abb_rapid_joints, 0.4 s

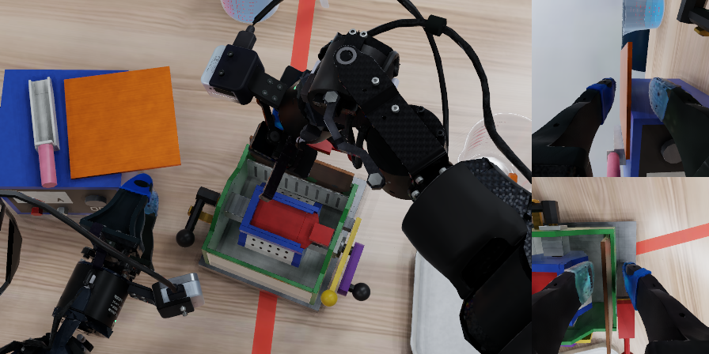R joints 60 9 -71 46 48 36 -55, 370 15 123, 9 33 -94, 97 -26 0, 22. L joints 2 -26 42 63 62 43 12, 310 135 102, 97 -22 -7, -7 -2 -100, 29. Camera 57 -20 913, 33 4 -94, 13 -99 0
T_ROB_R: MoveAbsJ [59.6,9.0,-71.3,46.1,48.1,36.4,-55.2], vmax, fine, tool0;
T_ROB_R: g_MoveTo 22.5;
T_ROB_L: MoveAbsJ [1.9,-25.7,41.8,62.6,61.6,42.5,11.7], vmax, fine, tool0;
T_ROB_L: g_MoveTo 28.5;

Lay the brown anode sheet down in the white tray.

T_ROB_R: MoveAbsJ [58.8,6.7,-72.5,41.4,45.9,37.7,-51.5], vmax, fine, tool0;
T_ROB_R: g_MoveTo 19.1;
T_ROB_L: g_MoveTo 28.1;
